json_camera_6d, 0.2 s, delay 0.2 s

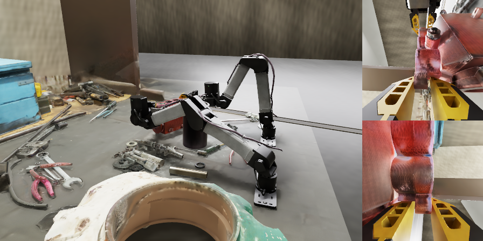R 1 -110 1457, -92 -6 40, -8 -95 -32, 24. L -132 -63 1338, 35 -31 88, 6 95 31, 24. Camera 563, 0 -94 -35
{"right": {"position": [0.001, -0.110, 1.457], "rotation": [-0.394, 0.320, -0.861, -0.075, -0.945, -0.317], "gripper": 0.024}, "left": {"position": [-0.132, -0.063, 1.338], "rotation": [0.936, 0.052, -0.349, 0.063, 0.949, 0.309], "gripper": 0.024}}

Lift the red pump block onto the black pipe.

{"right": {"position": [-0.002, -0.121, 1.452], "rotation": [-0.386, 0.318, -0.866, -0.045, -0.944, -0.327], "gripper": 0.000}, "left": {"position": [-0.131, -0.078, 1.331], "rotation": [0.937, 0.087, -0.338, 0.030, 0.945, 0.325], "gripper": 0.000}}
